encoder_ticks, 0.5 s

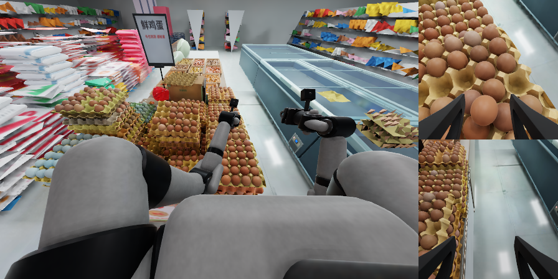R joints 7 21 27 -145 36 71 6, 546 -319 421, 91 -7 -41, -8 -100 0, 60. L joints -6 -22 -21 -91 -14 53 0, 666 -79 301, 78 -29 -56, -35 -94 0, 46. Torso joints 700. Base. Camera 62 62 738, 70 0 -72, 1 -100 1
2128,2281,2359,398,2459,2856,2117,60,1977,1802,1814,1008,1892,2656,2044,46,700,0,0,2048

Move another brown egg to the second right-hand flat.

2128,2281,2359,398,2459,2856,2117,60,1996,1868,1826,822,1891,2772,2000,45,700,0,0,2048
